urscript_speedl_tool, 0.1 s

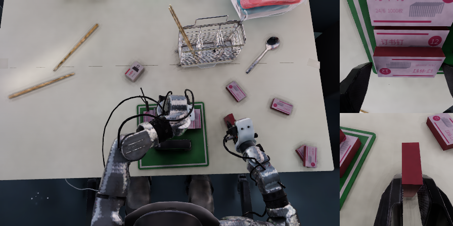R 213 825 142, -25 57 78, 95 0 30, 14. L -23 812 155, -26 97 -1, 3 0 -100, 78. Camera 863, 1 98 21, 100 -1 0

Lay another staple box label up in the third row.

speedl(in_tool([0.059, -0.008, -0.050, 0.02, -0.02, -0.02]), a=5) # right
rq_move(255) # right
speedl(in_tool([-0.037, 0.012, -0.074, -0.21, 0.33, -0.21]), a=5) # left
rq_move(8) # left
